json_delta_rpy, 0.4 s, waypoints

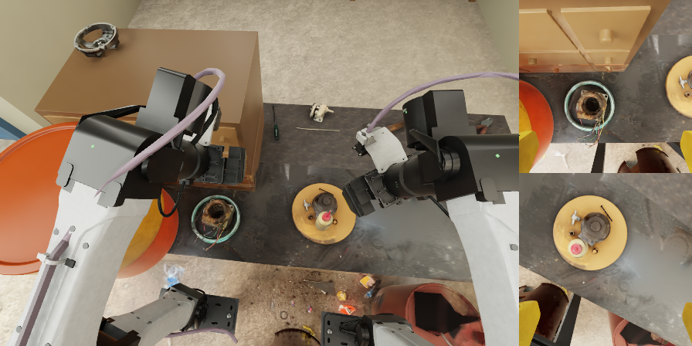R 277 -166 332, 30 10 -95, 53 -85 8, 94. L 272 161 384, 47 2 -88, 1 -100 -2, 94. Camera 56 9 795, 44 11 -89, 13 -99 -6

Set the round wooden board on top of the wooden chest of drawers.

{"right": {"position": {"x": 6.0, "y": 52.3, "z": -37.1}, "rotation": {"roll": -6.0, "pitch": 4.1, "yaw": 20.1}, "grip": 0.95}}
